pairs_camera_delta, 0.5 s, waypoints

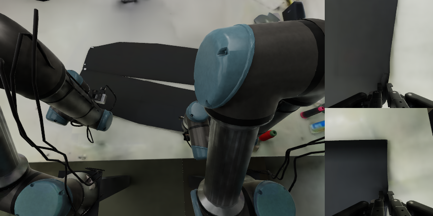R 118 111 916, -1 33 94, -18 93 -33, 10. L -338 -3 953, -2 33 94, -18 93 -32, 10. Camera 948, 2 -32 -95

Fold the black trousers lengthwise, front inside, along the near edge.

R: position x=+16 y=-50 z=-125 rotation rx=+0.0 ry=-1.6 rz=-4.7 grip=-10 | L: position x=+6 y=+7 z=-120 rotation rx=+0.1 ry=-1.6 rz=-4.8 grip=-10
